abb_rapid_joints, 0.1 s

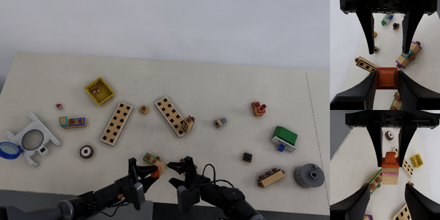R joints 36 67 -16 -68 -31 -5, 181 -59 156, 34 78 -53, 73 14 67, 56. L joints -59 82 -14 -3 -43 49, 178 4 154, 48 -79 -37, -72 -12 -68, 31. Camera 71 -36 966, 39 2 -92, 6 -100 0
T_ROB_R: MoveAbsJ [36.4,67.3,-16.0,-67.7,-30.6,-4.9], vmax, fine, tool0;
T_ROB_R: g_MoveTo 55.8;
T_ROB_L: MoveAbsJ [-58.8,82.3,-13.8,-2.8,-42.7,49.4], vmax, fine, tool0;
T_ROB_L: g_MoveTo 30.6;

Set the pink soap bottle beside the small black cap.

T_ROB_R: MoveAbsJ [36.3,67.8,-16.7,-68.0,-31.0,-4.7], vmax, fine, tool0;
T_ROB_R: g_MoveTo 55.2;
T_ROB_L: MoveAbsJ [-58.9,82.4,-13.7,-3.1,-43.0,49.4], vmax, fine, tool0;
T_ROB_L: g_MoveTo 0.0;
